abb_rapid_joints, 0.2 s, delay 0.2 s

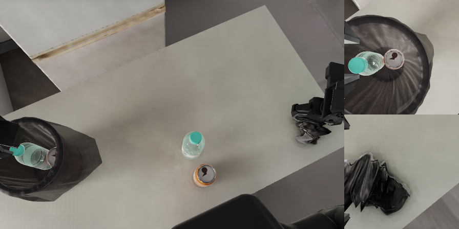R joints 90 -78 -62 -111 -144 35 -52, 235 -468 67, 0 0 -100, -59 -81 0, 106. L joints 48 117 42 -89 21 -17 -80, 444 359 283, -8 -12 -99, -83 56 0, 46. Camera 157 42 1050, 25 -10 -96, -37 -93 0
T_ROB_R: MoveAbsJ [90.3,-77.7,-62.2,-111.2,-143.9,35.2,-51.7], vmax, fine, tool0;
T_ROB_R: g_MoveTo 106.0;
T_ROB_L: MoveAbsJ [47.9,116.9,42.5,-89.4,20.8,-17.5,-79.9], vmax, fine, tool0;
T_ROB_L: g_MoveTo 46.0;

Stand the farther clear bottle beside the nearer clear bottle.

T_ROB_R: g_MoveTo 106.2;
T_ROB_L: MoveAbsJ [46.9,115.7,41.8,-90.9,20.7,-13.9,-79.5], vmax, fine, tool0;
T_ROB_L: g_MoveTo 45.7;
